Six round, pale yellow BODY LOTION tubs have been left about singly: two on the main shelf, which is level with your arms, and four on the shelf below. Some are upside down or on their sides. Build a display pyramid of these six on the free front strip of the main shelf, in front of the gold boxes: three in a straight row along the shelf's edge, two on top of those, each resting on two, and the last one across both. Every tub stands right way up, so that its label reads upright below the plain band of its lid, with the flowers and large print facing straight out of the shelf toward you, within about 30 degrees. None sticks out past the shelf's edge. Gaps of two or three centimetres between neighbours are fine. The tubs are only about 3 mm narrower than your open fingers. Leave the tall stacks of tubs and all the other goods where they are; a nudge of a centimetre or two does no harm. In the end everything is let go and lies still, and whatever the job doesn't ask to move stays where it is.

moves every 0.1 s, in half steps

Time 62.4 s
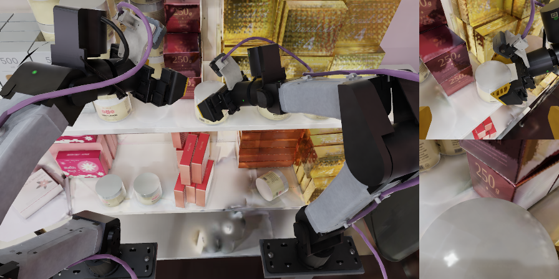C548 R500626403431550553561499580092 L477588375556542571579499439092

R490508505
R494510499
R498508500
R500506500
R500506500
R500506500
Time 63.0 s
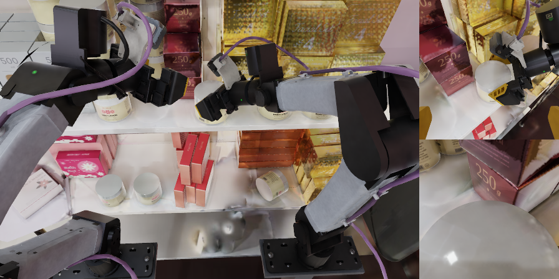C548 R499627404431550552560500580092 L477588375556542571579499439092

R500504500
hold
hold
hold
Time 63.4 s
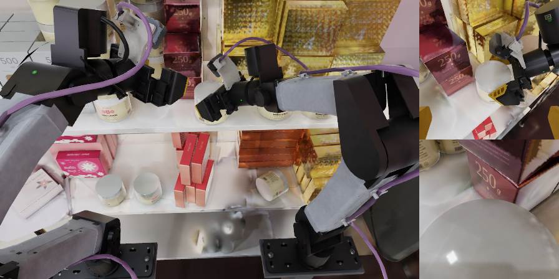C548 R499628404431551552560500580092 L477588375556542571579499439092

R500500498500498500481
R500500498500498500481
R500500498500498500484
R500500498500498500484
R500500498500498500484
R498474500504500502490
R496446502508500503490
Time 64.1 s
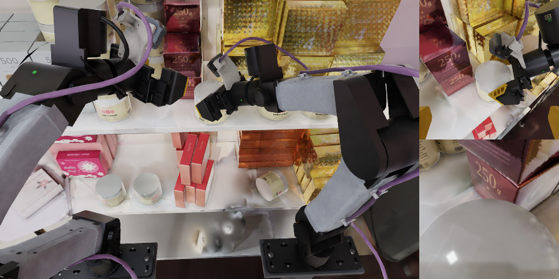C548 R499628404431551552560500580090 L477588375556542571579499439092

R500422500510504505490
R504400500514506505490
R518384506517516508490
R531372509521526510490
